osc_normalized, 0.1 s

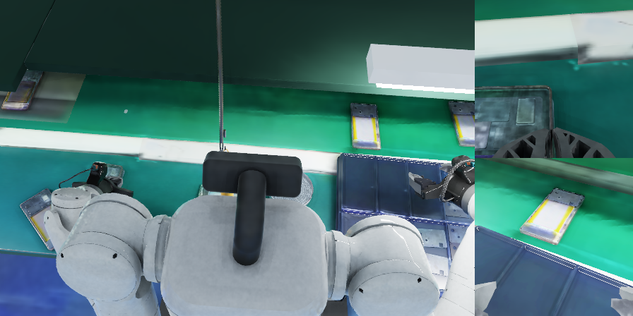R 364 -407 145, 76 31 -57, 39 -92 2, 79. L 341 364 32, 75 -5 -66, -8 -100 -2, 1. Camera -246 -12 1044, 56 5 -83, 10 -100 0

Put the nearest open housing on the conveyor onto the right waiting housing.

[0.000, 0.000, 0.000, 0.000, 0.000, 0.000, -1.00, 0.000, 0.000, 0.000, 0.000, 0.000, 0.000, 1.00]
